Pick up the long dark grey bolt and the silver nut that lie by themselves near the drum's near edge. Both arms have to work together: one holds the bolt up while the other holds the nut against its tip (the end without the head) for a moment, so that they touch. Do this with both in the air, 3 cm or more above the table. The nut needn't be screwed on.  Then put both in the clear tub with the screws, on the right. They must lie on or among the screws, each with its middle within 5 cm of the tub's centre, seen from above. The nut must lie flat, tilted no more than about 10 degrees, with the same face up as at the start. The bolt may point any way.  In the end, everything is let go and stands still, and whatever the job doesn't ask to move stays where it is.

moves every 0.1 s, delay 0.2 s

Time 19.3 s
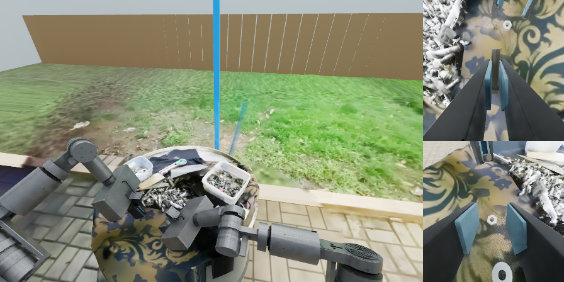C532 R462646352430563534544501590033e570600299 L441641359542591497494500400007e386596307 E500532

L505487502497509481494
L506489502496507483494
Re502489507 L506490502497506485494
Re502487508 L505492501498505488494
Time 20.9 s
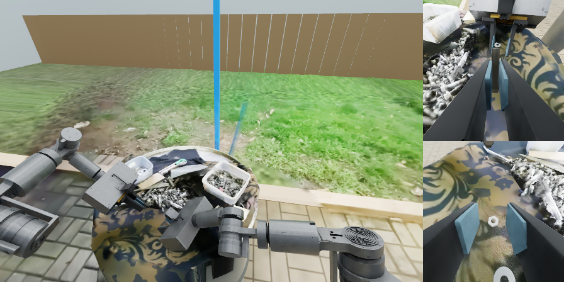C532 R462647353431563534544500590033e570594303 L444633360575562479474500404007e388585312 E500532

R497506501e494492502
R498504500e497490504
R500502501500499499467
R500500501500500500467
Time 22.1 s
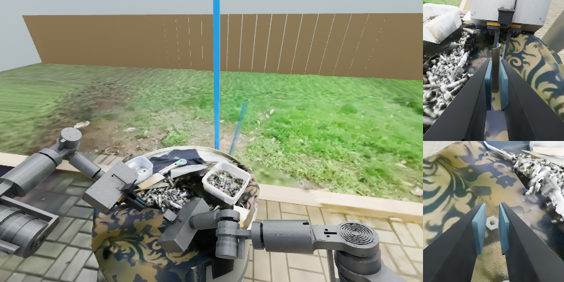C532 R460648353430563534543499590014e568592303 L445633360575562479474500404007e388585312 E500532

R500468503508499519490
R499466504508499521490
R495466506508499522490
R491467508508498522490
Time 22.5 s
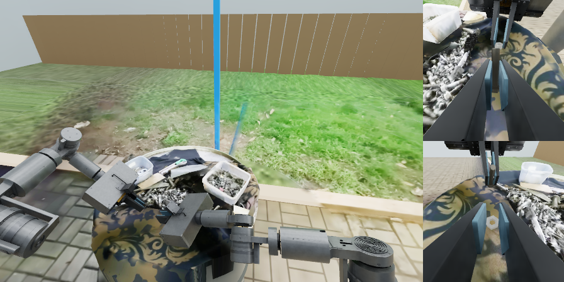C532 R459634354417541538541498591014e576601301 L445633360575562479474500404007e388585312 E500532

R486475511506499515490
R481484511503500508490
R483494507501500504490
R489504504
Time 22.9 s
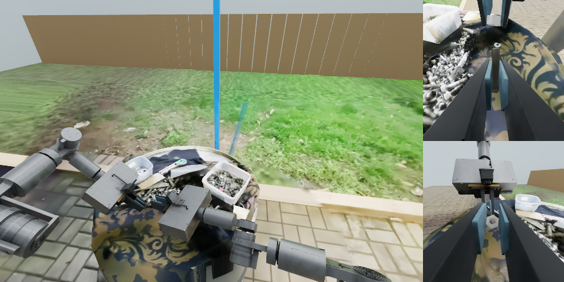C532 R454622358409514539540499592014e574610293 L445633360575562479474500404007e388585312 E500532

R494504502
R498501500
R500500500
hold
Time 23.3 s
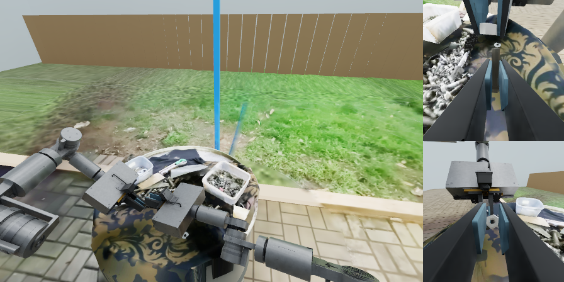C532 R451622360409512540540500592014e567608292 L445633360575562479474500404007e388585312 E500532

R497501498
R494502497
R493503497
R493505498
R495504500
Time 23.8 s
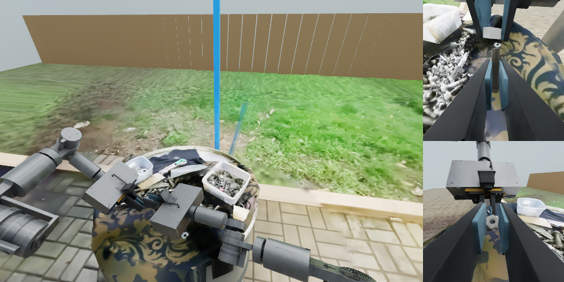C532 R449622359409512540540500592014e565608292 L445633360575562479474500404007e388585312 E500532

R497503500
R498501500
hold
hold
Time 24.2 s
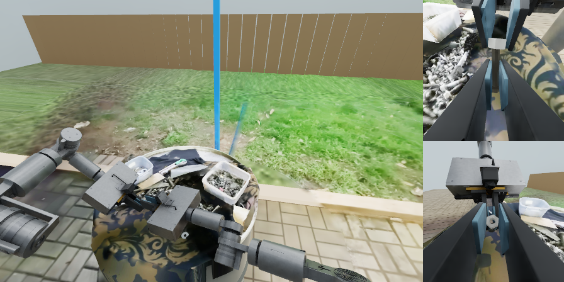C532 R447623359409511539540500592014e563607291 L444633360575563479474500404007e388585312 E500532

hold
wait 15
R507496499 L506498505500497500494
R513492499 L511497510500494500494
R529491501 L521495517499489499494
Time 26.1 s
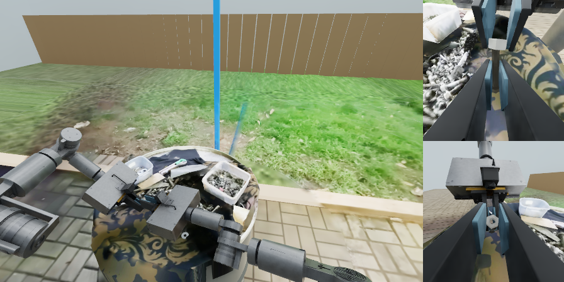C532 R447623358409511539539500592014e564607292 L445633360575563480475500403007e388585312 E500532

R543491502 L531494525499484498494
R553494504498507495490 L539494528500481498494
R559497506496514490490 L543494530500479498494
R561496506494516491490e540511496 L545496529501479498494
